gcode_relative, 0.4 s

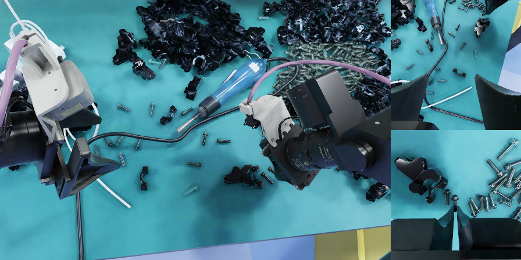R 212 -207 29, 26 25 -93, 66 -75 -1, 4. L 237 90 176, 31 -84 -44, -94 -35 1, 74. Camera 54 11 562, 44 -12 -89, -11 -99 7

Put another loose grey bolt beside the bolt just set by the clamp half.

T1 G91 G1 X-0.7 Y2.8 Z-5.4 A-0.2 B-0.3 C1.1 S0.0
T2 G91 G1 X0.0 Y0.0 Z0.0 A0.0 B0.0 C0.0 S75.2
